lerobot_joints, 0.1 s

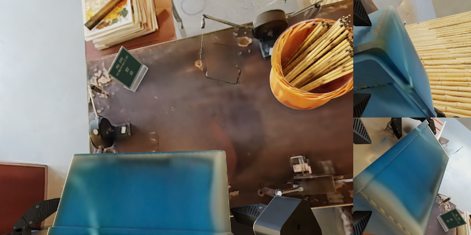R joints -67 -53 39 -157 -172 14 -73, 214 16 414, 22 69 -69, 52 -68 -51, 108. L joints 30 34 75 -158 56 60 -66, 263 230 386, 51 -76 -39, -84 -54 -6, 108. Camera 298 -46 870, 25 17 -95, -13 -97 -21
{"right_j1.pos": -67.0, "right_j2.pos": -52.9, "right_j3.pos": 38.8, "right_j4.pos": -157.2, "right_j5.pos": -172.3, "right_j6.pos": 13.7, "right_j7.pos": -72.7, "right_grip.pos": 100, "left_j1.pos": 30.2, "left_j2.pos": 33.8, "left_j3.pos": 74.7, "left_j4.pos": -158.0, "left_j5.pos": 56.3, "left_j6.pos": 59.6, "left_j7.pos": -66.3, "left_grip.pos": 100}

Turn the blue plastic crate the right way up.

{"right_j1.pos": -67.4, "right_j2.pos": -52.7, "right_j3.pos": 37.9, "right_j4.pos": -157.4, "right_j5.pos": -171.8, "right_j6.pos": 13.3, "right_j7.pos": -72.0, "right_grip.pos": 100, "left_j1.pos": 30.4, "left_j2.pos": 33.3, "left_j3.pos": 74.3, "left_j4.pos": -158.7, "left_j5.pos": 57.5, "left_j6.pos": 58.4, "left_j7.pos": -66.5, "left_grip.pos": 99}
